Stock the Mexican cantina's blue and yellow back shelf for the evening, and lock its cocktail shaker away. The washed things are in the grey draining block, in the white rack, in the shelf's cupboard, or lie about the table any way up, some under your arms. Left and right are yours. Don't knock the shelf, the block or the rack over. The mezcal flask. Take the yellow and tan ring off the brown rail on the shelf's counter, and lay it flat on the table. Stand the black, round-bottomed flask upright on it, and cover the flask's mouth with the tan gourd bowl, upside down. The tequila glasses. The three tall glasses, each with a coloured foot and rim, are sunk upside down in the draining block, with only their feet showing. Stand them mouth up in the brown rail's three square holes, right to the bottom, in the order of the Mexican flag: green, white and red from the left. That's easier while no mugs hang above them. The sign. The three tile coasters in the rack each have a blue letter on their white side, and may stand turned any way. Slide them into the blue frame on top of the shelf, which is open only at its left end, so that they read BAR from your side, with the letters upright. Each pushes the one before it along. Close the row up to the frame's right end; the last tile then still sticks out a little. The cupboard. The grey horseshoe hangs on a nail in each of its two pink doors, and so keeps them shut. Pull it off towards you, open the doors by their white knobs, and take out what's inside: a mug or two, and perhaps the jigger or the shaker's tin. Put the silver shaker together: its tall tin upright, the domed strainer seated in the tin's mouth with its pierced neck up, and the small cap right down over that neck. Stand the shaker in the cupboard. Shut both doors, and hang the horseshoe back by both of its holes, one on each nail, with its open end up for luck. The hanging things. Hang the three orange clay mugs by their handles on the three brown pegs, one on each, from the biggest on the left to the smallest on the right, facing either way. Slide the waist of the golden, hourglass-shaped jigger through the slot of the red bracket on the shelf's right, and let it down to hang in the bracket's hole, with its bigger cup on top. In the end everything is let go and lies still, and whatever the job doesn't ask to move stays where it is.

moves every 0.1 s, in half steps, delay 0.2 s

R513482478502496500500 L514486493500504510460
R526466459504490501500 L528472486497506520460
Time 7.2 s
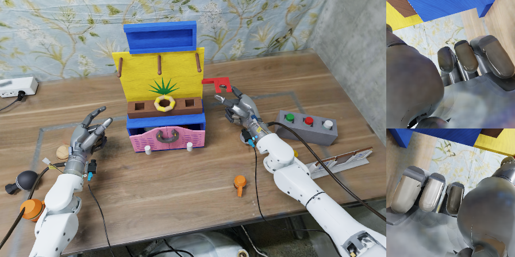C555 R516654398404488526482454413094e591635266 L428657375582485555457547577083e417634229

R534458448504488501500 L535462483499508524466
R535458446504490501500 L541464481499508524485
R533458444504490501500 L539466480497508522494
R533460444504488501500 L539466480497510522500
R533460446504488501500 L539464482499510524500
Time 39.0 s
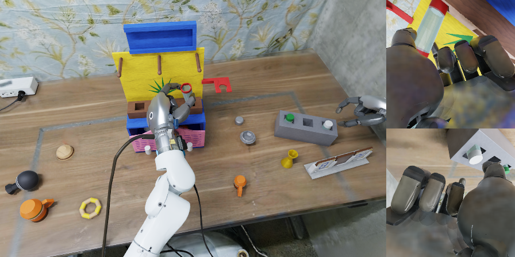C555 R621665383451587511478500403041e622606266 L490634382559532574422498563028e452642236

L506506508485500511490
L506508510485500513490
L505510507490500510490
L503510505492500506490
L503516505492500506490
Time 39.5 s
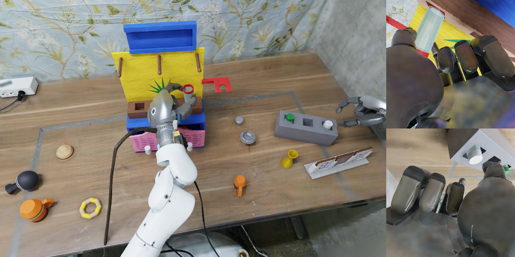C555 R621665383451587511478500403041e622606266 L492636384555545570422498563028e452641240

L502512502495500505490
L502512500
L500514500
L500516500
L500512500
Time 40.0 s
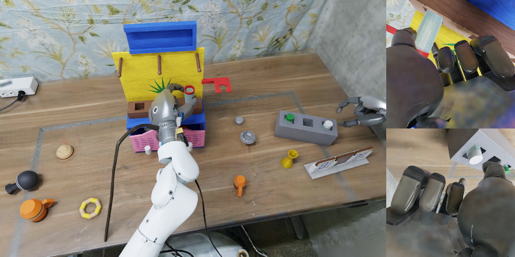C555 R621665383451587511478500403041e622606266 L492639384554549568423497563028e452640241

L498510500
L498506500
L498504500
L498504500
L498504500
L498504500
L498504500
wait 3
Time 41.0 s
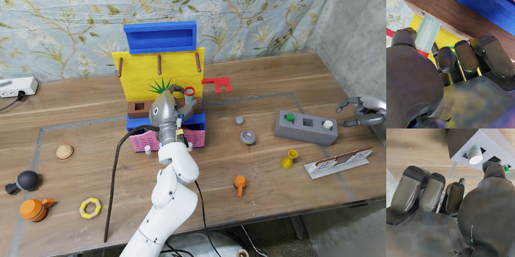C555 R621665383451587511478500403041e622606266 L492640384554549568423497563028e452640241

hold
R491518502500500500512 L500500498500500500522
R481536504500500500512 L500500498500500500522
R475544502500500502506 L492492490500500500518
R477540503 L488486483
R485524503 L489488487
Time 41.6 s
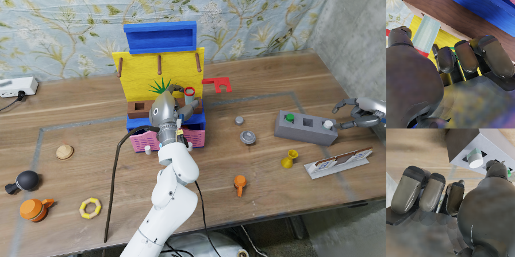C555 R618670383452587511478500403051e621607267 L492640384554549568423498563045e452640241

R489512502 L491490488
R494506501 L489490485
R494508501 L489488485
R494508501 L492488488
R496506501 L492490488
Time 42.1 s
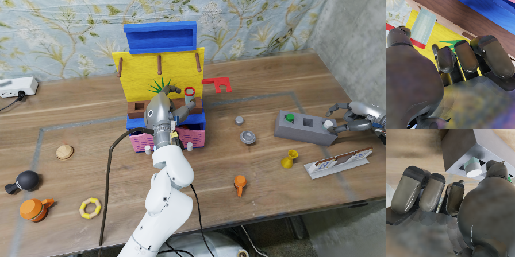C555 R616674384451587511478500403051e620609268 L489637380554549568422498563045e449641238

R496506501 L492490488
R496506501 L491492488
R496506501 L494492490
R498504502 L497496495
hold
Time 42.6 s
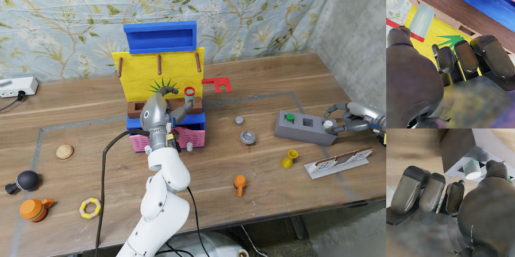C555 R616675384451587511478500403051e619610269 L487635377554549568422498563045e448642236

hold
hold
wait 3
R498500500500500500460
R498500500500500500460
R500500500500500500471
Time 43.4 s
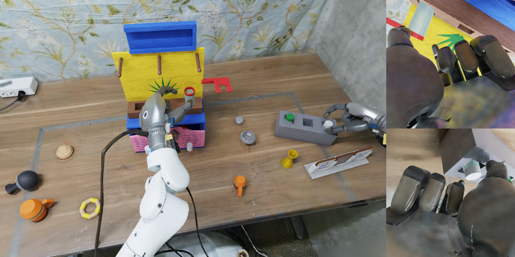C555 R615675384451587511478500403029e619610269 L487635377554549568423498563045e447642236

R502500500500500500478
R500500500500500500478
R500500500500500500478
hold
hold
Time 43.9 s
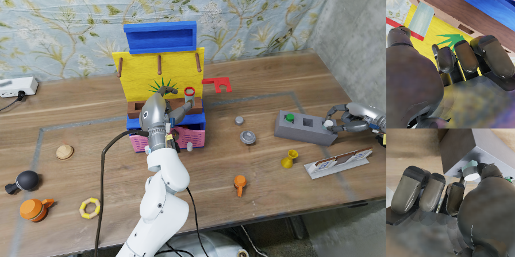C555 R615675384451587511478500403024e619610268 L487635377554549568423498563045e447642234

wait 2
R500482500 L492494472506504493513
R500464500 L484488443511510486513
R502456500 L477494437510510484507
R500450500 L475492439512510484500
R500448498 L476486433514512483500
R500448500 L475490439512510484500
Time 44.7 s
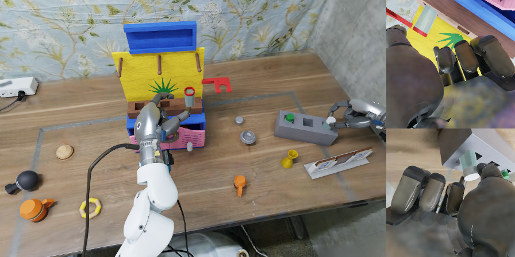C555 R615668384451586511477499403024e622608265 L485632366564538567428500569057e442643221

R500444500 L475490439512508484500
R500436500 L476486435512510482500
R500436502 L477494439511510486500
R481454494494500507490 L475492439511510486500
R461472483484502515490 L474490433512510482500
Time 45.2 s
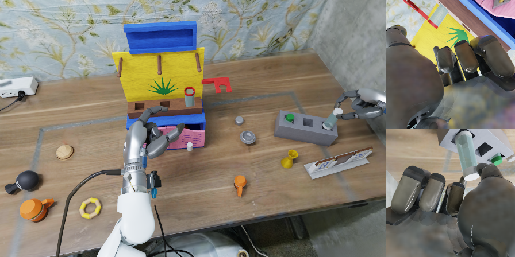C555 R615654384450586510477499403024e626603260 L481629349576519562437502577057e434640202

R457482480484500515490 L475494439511508486500
R448482478481500518490 L481500465506504493500
R438484476476502523490 L489502483503502497500
R455492481484500515490 L493498494
R455492481484500515490 L495500495501502496500
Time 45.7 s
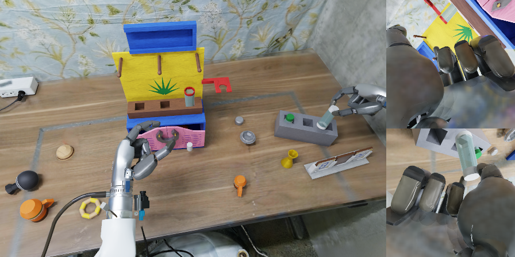C555 R604650379437578499477480405024e627602257 L478627339581508558441501581057e430637193

R444488477476504523490 L494498492
R455490481484500515490 L495500493
R453492481484500515490 L495498493502500498500
R442490476478502524490 L496496491503502497500
R455492480484500515490 L495500495
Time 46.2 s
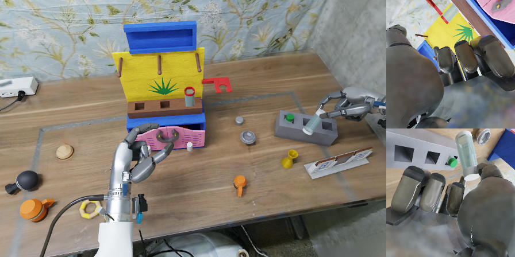C555 R592648374425565487480460411024e628602255 L477627336582506557443502582057e429636191

R455494480484502515490 L493500494
R442490474477502521490 L494498492503500497500
R453492479484500517490 L495498495
R453492481484500517490 L495500495
R442490476478502524490 L495498493500502498500
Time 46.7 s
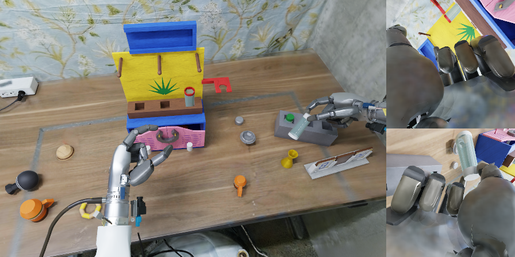C555 R581647369416551480486445418024e627603254 L477627335582504557443501582057e429636190

R455492481484500515490 L495496493
R453494479482500514490 L493498494503502497500
R440488476477502521490 L494498490
R453492481484500515490 L495500495
R455494481484500517490 L495498495500500498500
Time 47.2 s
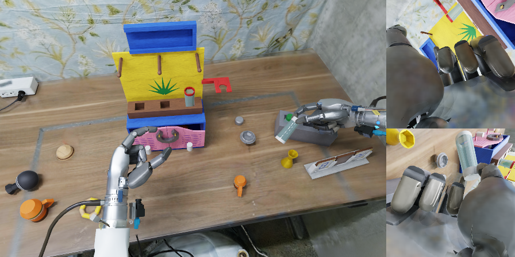C555 R569644364409532475495429430024e627605254 L476626333583502555445501583057e428635189

R442488476478504524490 L494496492503502497500
R453494479484502517490 L495498493
R453494479484500515490 L495502495
R442488476479502522490 L495498493503500497500
R453492479484500517490 L495496493
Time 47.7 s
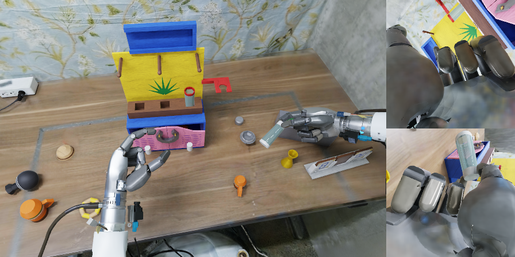C555 R559643359404514474505420441024e625609254 L476626331584500554446501584057e427634188

R453494479484500517490 L493500494
R442488476479502522490 L494500492500502498500
R453494479484500517490 L493498494
R453492479484500517490 L495498495502500498500
R442488476479502522490 L494498492503500497500
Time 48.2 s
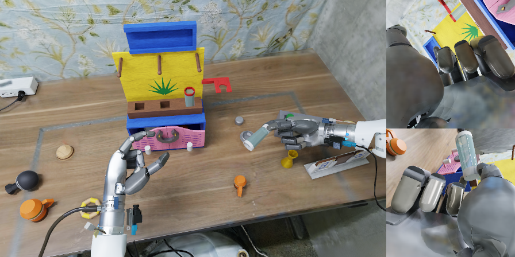C555 R546642354404493474518413455024e622614254 L475626329585498553447501585057e427634187

R453492479484500517490 L495500495
R453494479484500517490 L495500495501500496500
R444488477479502522490 L494498490
R454492477484500517490 L495500493
R454492477484500517490 L493498494502502498500
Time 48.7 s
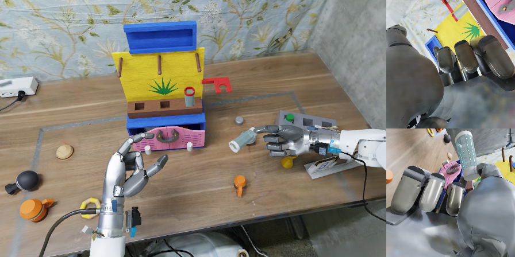C555 R534640349406472480533410470024e617620252 L475625327585496553447501585057e427633187

R442488476479504522490 L494494492
R454492477484500517490 L493498496
R454492477484500517490e480522489 L495498495501500496500
R444486477478502524490 L494496490503502495500
R454496475482500516490 L495500493
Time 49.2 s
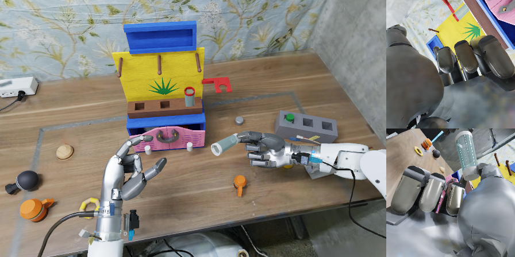C555 R524637345411456487546413482024e610628249 L474625326586494551448500586057e426633186

R454498475482500516490 L495502495
R444490475479502522490 L495498493500502498500
R454492475484500517490 L495496495
R454494475484500517490e480514481 L495496493502500498500
R444488475478502524490e471518473 L494498490503500497500
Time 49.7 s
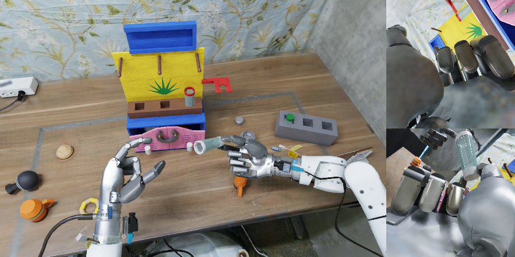C555 R511636339419441497559420496024e602634245 L474625324586492550450500587057e426632185

R452498475484500517490 L493500494
R456498476484500515490 L493500496
R459492482484502517490 L495498495500500498500
R452492475484500517490 L495498493503502497500
R473496484490500510490 L497498497
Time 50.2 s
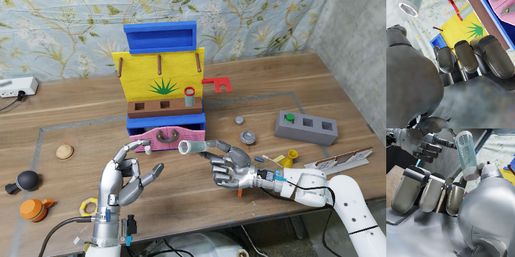C555 R500634335430429509571430507024e596638240 L473624322586490549451500587057e425632184

R478494487492502508490 L496500499
R478494489492502508490 L497498497
R476492486491500510490 L497496497
R482494490494500509490 L496498499
R483496492494500507490 L496496499
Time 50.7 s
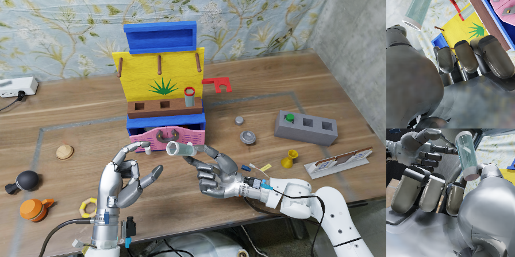C555 R494634332436425516577437512024e590641236 L473624321587489548451500587057e425631184

R485498493494500507490 L496498499
R485496493494500507490 L495498497500500498500
R487496493493502505490 L495498497
R491498494 L496500499
R495496495
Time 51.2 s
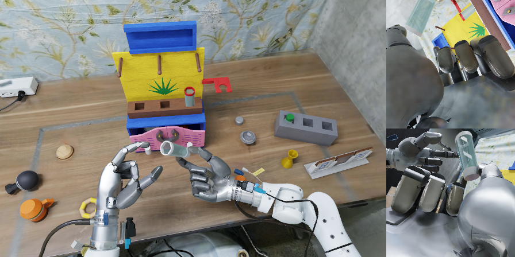C555 R490633330440423521580441514024e587642234 L473624320587488548452500588057e425631184

R498496498
R498496500
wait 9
L516496510
L527496516
L530494513
L524496512
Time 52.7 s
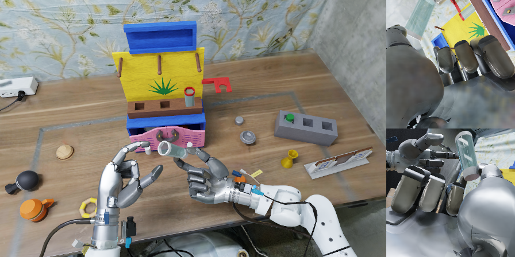C555 R490633330440423521580442514024e587642233 L475624322587488548451500587057e426632184

L522496511500500502500
L521496509
L517496506
L511498505
L511498507
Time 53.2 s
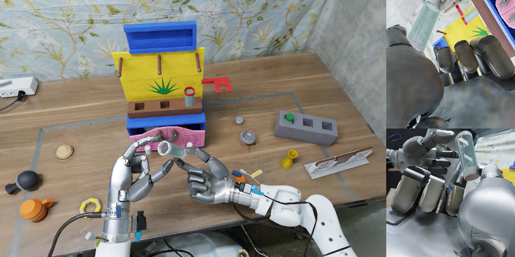C555 R490633330440423521580442514024e587642233 L480623325587489548451500587057e428634187

L513500507
L515500506
L509500504
L504500501
hold
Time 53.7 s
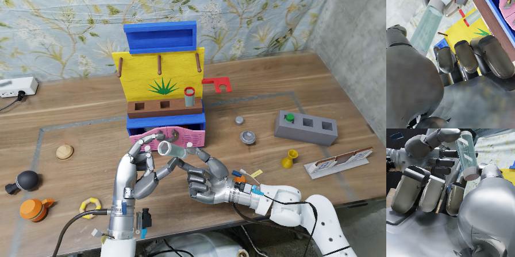C555 R490633330440423521580442514024e587642233 L482623326587489548452500587057e430635188

hold
L502500500498500500460
L502500500498500500460
L502500498500500500467
L500502498500500500475
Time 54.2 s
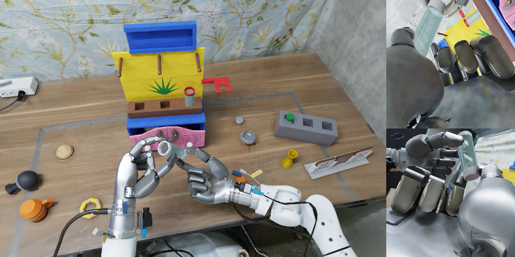C555 R490633330440423521580442514024e587642233 L482623326587489548451500587028e430635188

L500502498500500500475
L500502500500500500475
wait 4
R502500498500498502523
R502500498500498502523
R513518495500500500517
R526542494
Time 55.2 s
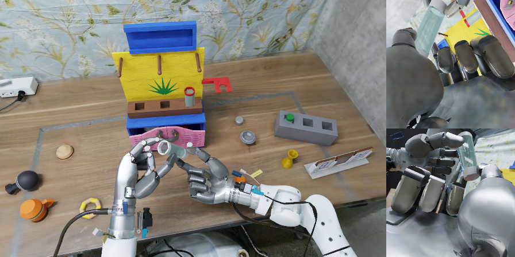C555 R490632330441422521581443515039e588641233 L482623326587489548451500587028e430635188

R547556501507500489500
R559556511514498483500
R543534516509500486500
R534518522511500486500 L496502528495494505490
R533514524517498481500 L489506557491488510490
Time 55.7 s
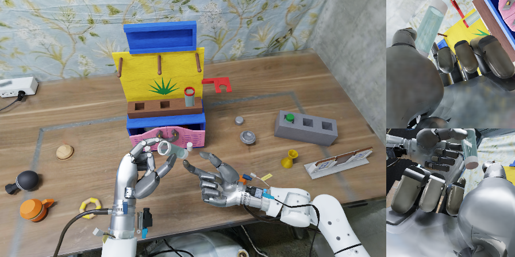C555 R499641330436425515577437511041e593639235 L482623326587489548451500587028e430636189

R540512530519500480500 L487500565493488513490
R540510530519500480500 L487498565493488513490
R540514530519500480500 L488502569491486512490
R540512532519500480500 L489500565491486510490
R540512532519500480500 L489500565491486510490
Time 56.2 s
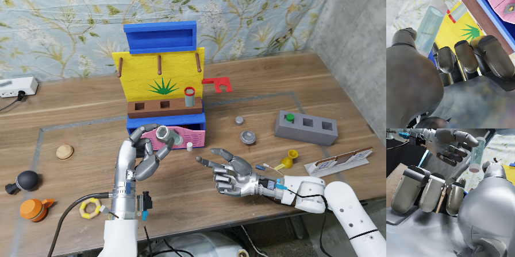C555 R508644335424435501565424501041e601635242 L479626343581504559441502581028e433639198

R540512532521500478500 L488502569491486512490
R538510529519500480500 L489500565491488510490
R540510530519500482500 L487502565491488510490
R542512532521498480500 L488504569491486512490
R540512532519500480500 L489504567491486512490
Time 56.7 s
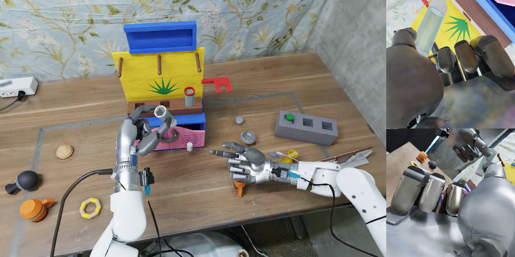C555 R515645340415448491553416490041e607631247 L475627358573515567432503573028e436642209

R538510529519500480500 L491502568491488512490
R541512528519498478500 L488506571491486512490
R540510530519500480500 L489504565491488510490
R545510535523500479500 L495514556494492507490
R551514536526498475500 L496524552497496505490
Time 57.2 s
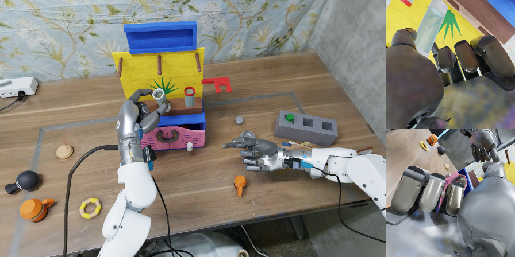C555 R524648347408466481538411476041e613624252 L472629374562528573423501564028e440643224

R556514542529498472500 L497522530
R557514540529498472500 L497508512
R557514540529498472500
R557516540527498471500
R555514539527498471500
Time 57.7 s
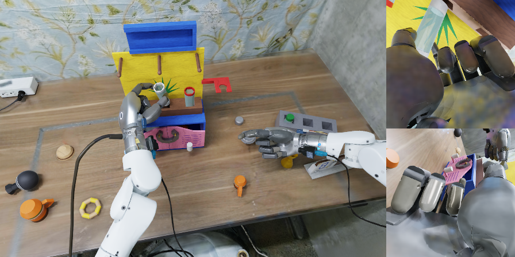C555 R538652356404496473517414452041e619617256 L471632381560531574422500563028e442642231

R555514537529498472500
R555514537529498472500
R557516538529498472500
R559516538529498472500
R559516538527498471500
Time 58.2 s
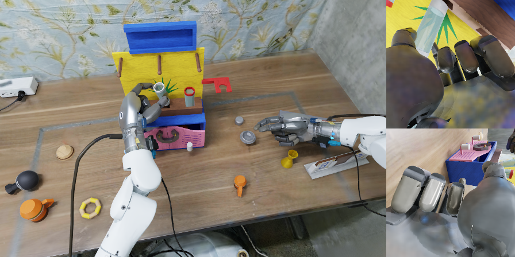C555 R550654364407524473500425434041e622612258 L471632381560531574422500563028e442642231

R557518536527498471500
R557516536529498472500
R556516535529498472500
R557516536527498471500
R557516536527498471500
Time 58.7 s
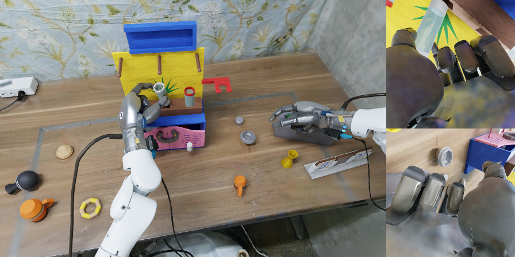C555 R564658374418555481485449415041e624608259 L471632381560531574422500563028e442642231

R557516536529498472500
R556516535529498472500
R556518535527498471500
R536512521516498483500
R531508517513498487500
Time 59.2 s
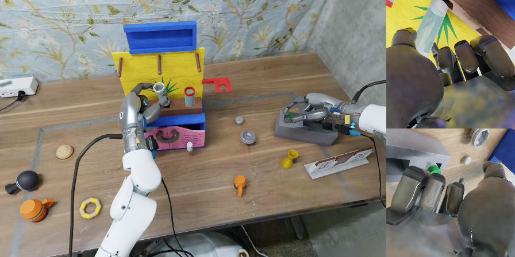C555 R576662382434575494478474406041e625606260 L471632381560531574422500563028e442642231

R536508523518498484500
R537508525518500484500
R524506514510500490500
R518504510508500492500
R520504513510500490500
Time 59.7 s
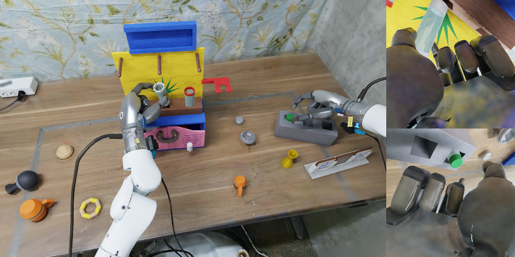C555 R583664386442582503478487403041e625605261 L471632381560531574422500563028e442642231

R520504513510500490500
R518504510508498492500
R516502510506498493500
R518502510508500494500
R518502510508500492500
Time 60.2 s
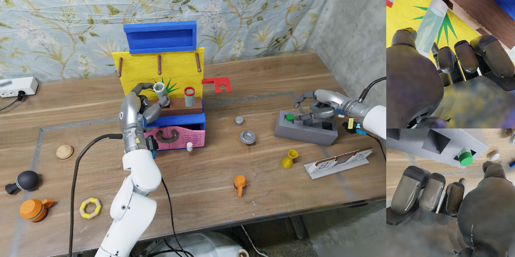C555 R587665389448585508478496402041e625605261 L471632381560531574422500563028e442642231

R515504507506500493500
R507502504
R503500503
R503498503
R504498501
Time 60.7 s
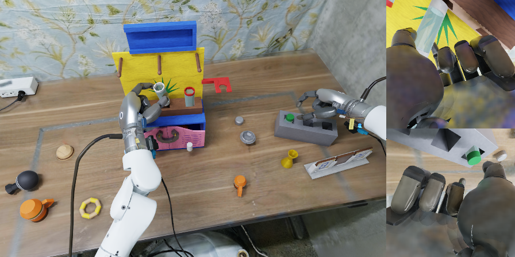C555 R588665390451586511478500402041e625605262 L471632381560531574422500563028e442642231

R504498501
R504498501
R503498503
R503498503
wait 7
L498502498502500502490
L499506496505500503490
L498510498
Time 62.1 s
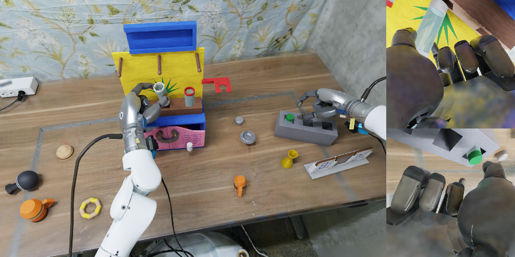C555 R589665390451587511478500402041e625605262 L472632381560531574422500563028e442642231

L498518498
L495514495
L492510490
L493510494493498505490
L500508502490498508490
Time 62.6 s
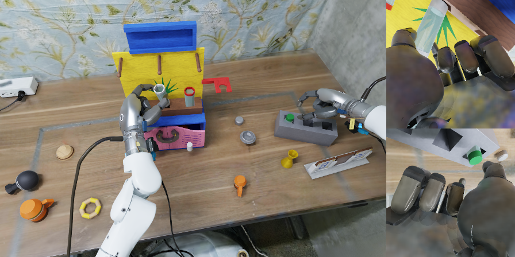C555 R589665390451587511478500402041e625605262 L471634380560530575422497563028e441642231

L505506505487500511490
L506508508485500513490
L506506508485500513490
L505508507490500510490
L503510505492500506490
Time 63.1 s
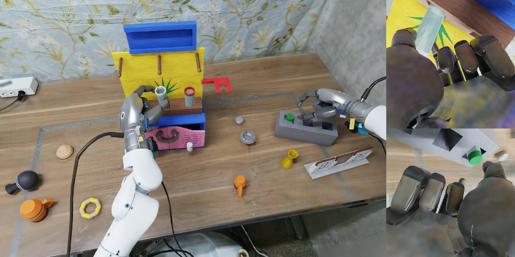C555 R589665390451587511478500402041e625605262 L472636381556544570422498563028e440641233

L503514505492500506490
L502512502495500505490
L500510502
L498516500
L498516500
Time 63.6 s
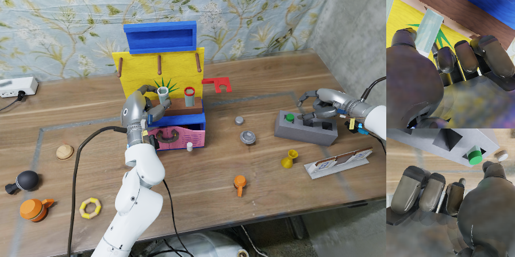C555 R589665390451587511478500402041e625605262 L473638382554549568422498563028e440641236

L498512498
L498510498
L498506498
L498504500
L500504500
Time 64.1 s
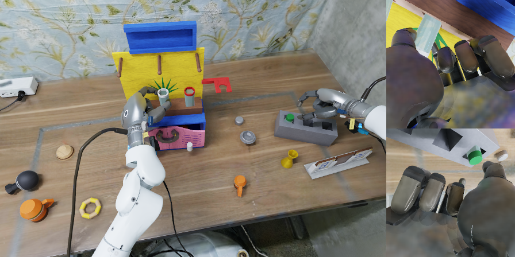C555 R589665390452587511478501402044e624606262 L473640382554549568422497563028e439641235

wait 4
R489518502500500500511 L498502500500500500522
R480536506500500502511 L498502498500500500522
R474544504500500502507 L492496490498500500518
R477540503 L486490482
R485522503 L487488487
R491514502 L487490487
R495508503 L487490485
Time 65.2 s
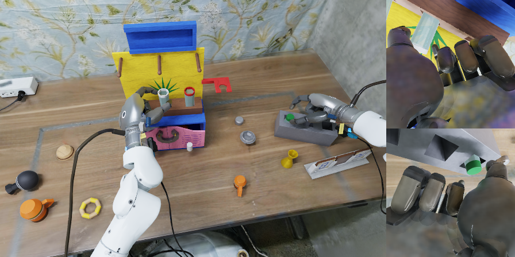C555 R584673391451587511478501402052e622609264 L471639380554550568422498563045e438641234

R494506501 L485490484
R494506499 L489492487
R496506499 L489494487
R496506501 L489494487
R496506501 L488492489
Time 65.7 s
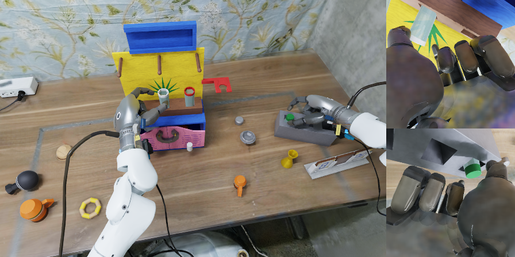C555 R584674391451587511478501402052e621610264 L469636377554550568422498563045e436641231

R496504501 L492494492
R496504499 L495496495
L497500497
hold
hold
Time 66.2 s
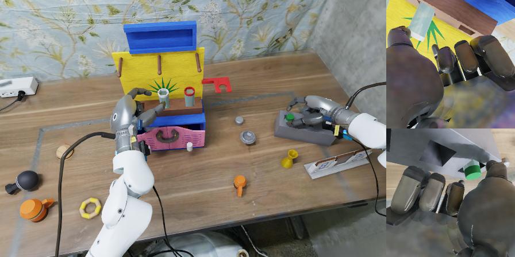C555 R583675391451587512478501402052e621610264 L467635375554550568422498563045e435641230

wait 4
R500500500500500502460
R500500500500500502460
R502500500498502500471
R502500500498500500479
R500500500500500500479
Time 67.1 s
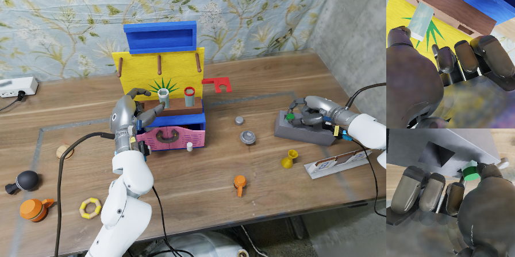C555 R583675391451586511478500403024e621610264 L467635375554550568422498563045e435641230

R502500500500500500479
hold
hold
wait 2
R502476500 L498478463506502493513
R500454500 L497456425509504488513
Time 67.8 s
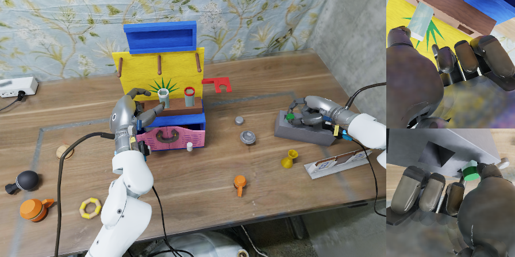C555 R583675391451586511478500402024e621609264 L467635375554550568422498563045e435641227

R500430502 L495446406512506484507
R500420502 L495442406512506484500
R500412502 L491444406512506484500
R500408502 L493444406512504484500
R485432493494500507490 L491452416509504486500
